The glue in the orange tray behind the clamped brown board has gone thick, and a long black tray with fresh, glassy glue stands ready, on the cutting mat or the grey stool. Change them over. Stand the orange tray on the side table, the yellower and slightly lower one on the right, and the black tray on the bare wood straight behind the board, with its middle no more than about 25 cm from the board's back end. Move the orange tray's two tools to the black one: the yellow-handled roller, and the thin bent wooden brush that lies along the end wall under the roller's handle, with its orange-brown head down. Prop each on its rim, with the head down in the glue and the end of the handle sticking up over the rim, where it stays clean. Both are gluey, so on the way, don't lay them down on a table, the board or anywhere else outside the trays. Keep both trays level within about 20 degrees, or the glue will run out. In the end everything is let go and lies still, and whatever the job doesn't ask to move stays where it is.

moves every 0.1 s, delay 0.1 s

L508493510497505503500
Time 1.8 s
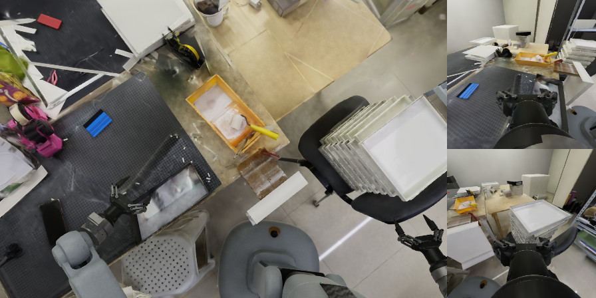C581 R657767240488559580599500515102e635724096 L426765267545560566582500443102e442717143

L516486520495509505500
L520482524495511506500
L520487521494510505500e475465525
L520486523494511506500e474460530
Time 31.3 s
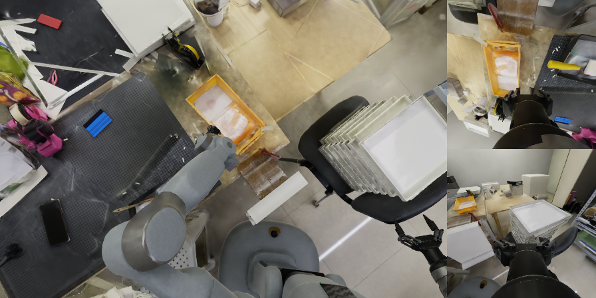C581 R657767240488559580599500515102e635724096 L481767313485591540431519430033e461629234

L505502506
L506502505501502501500
L505501506501502502500
L505501505501503502500
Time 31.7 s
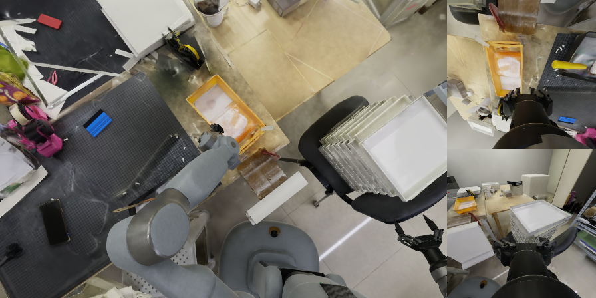C581 R657767240488559580599500515102e635724096 L484768315485590542429519432033e463630236

L505501505501503501500
L504501503
L502500502
hold
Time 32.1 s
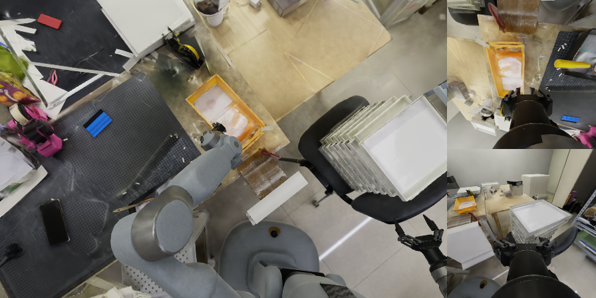C581 R657767240488559580599500515102e635724096 L485768317485589543427519434033e464630238

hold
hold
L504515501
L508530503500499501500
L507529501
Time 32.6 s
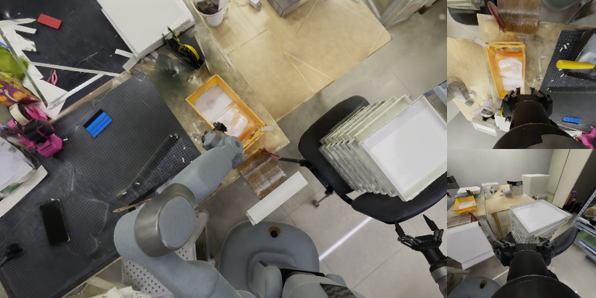C581 R657767240488559580599500515102e635724096 L486772317484589543427519434033e465632240

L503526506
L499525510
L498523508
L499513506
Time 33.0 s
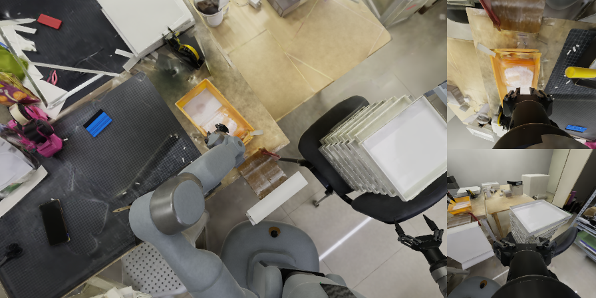C581 R657767240488559580599500515102e635724096 L487784319484589542427518434033e468640247

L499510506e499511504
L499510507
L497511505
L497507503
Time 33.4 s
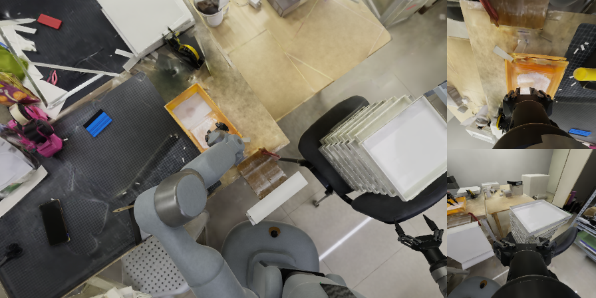C581 R657767240488559580599500515102e635724096 L487788321484589543427518434033e469644250

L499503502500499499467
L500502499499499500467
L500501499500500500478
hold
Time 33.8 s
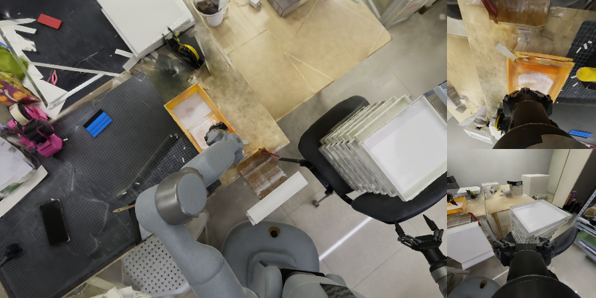C581 R657767240488559580599500515102e635724096 L487789322484589542428518433001e469646250

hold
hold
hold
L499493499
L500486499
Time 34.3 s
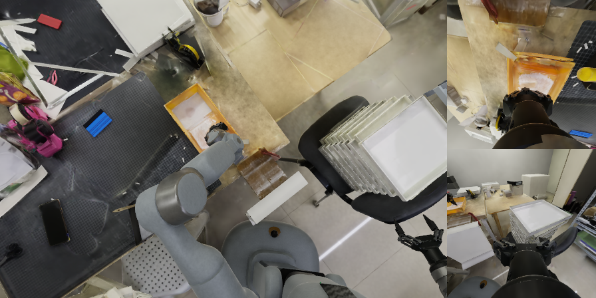C581 R657767240488559580599500515102e635724096 L487789322484589543428519434000e469646250

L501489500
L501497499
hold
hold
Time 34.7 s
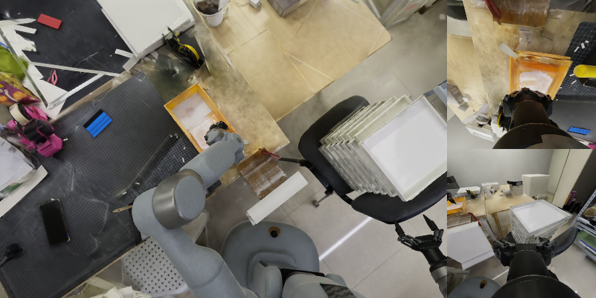C581 R657767240488559580599500515102e635724096 L487786322484589543428519434000e468642248

hold
L497486493499501500540
L494472487499502500540
L490469484500502500531
L486474479500503500512
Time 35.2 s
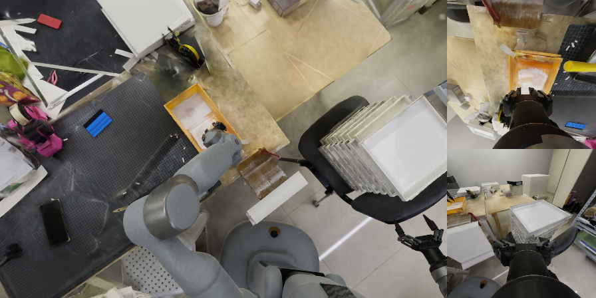C581 R657767240488559580599500515102e635724096 L485778319484589543426518435032e465638243

L480480476500503499500e475484468
L477485476500503499500e474489467
L485493484
L484500488500502500500
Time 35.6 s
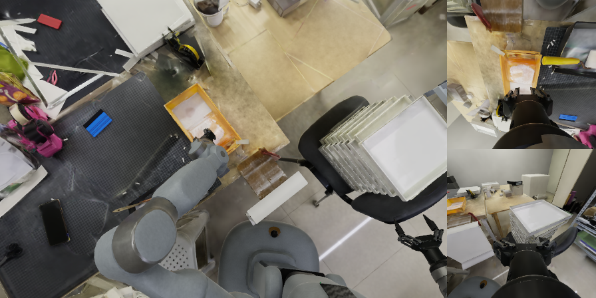C581 R657767240488559580599500515102e635724096 L476771311486589543424518438038e456631231

L476504488500504500500
L480505489
L487514500
L489522507
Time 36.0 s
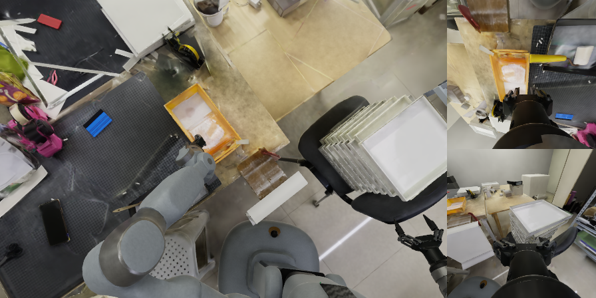C581 R657767240488559580599500515102e635724096 L469773307488589544421519441038e452632227

L487519505e493516505
L493514509e495515506
L496514510
L496514509
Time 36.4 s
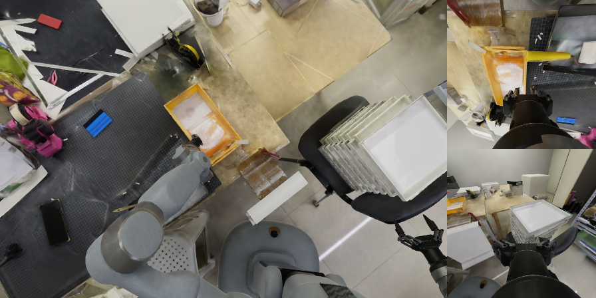C581 R657767240488559580599500515102e635724096 L465782309488589543422518440038e451638231

L497511509
L498508507
L498506507
L499505507
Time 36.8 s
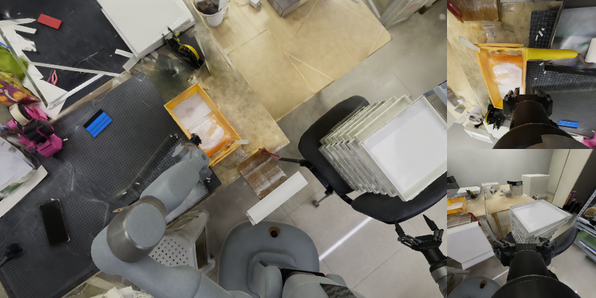C581 R657767240488559580599500515102e635724096 L464786310488589543422518440038e451642234

L499504506
L500504506
L500504506
L500504506
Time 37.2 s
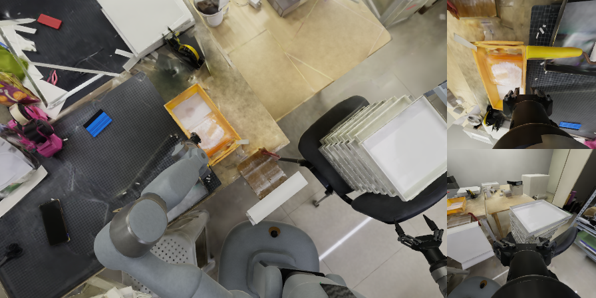C581 R657767240488559580599500515102e635724096 L463788312488589543422518440038e451643235

L501502504501500500466
L501500503501500500466
L501499503500500500478
L501499502
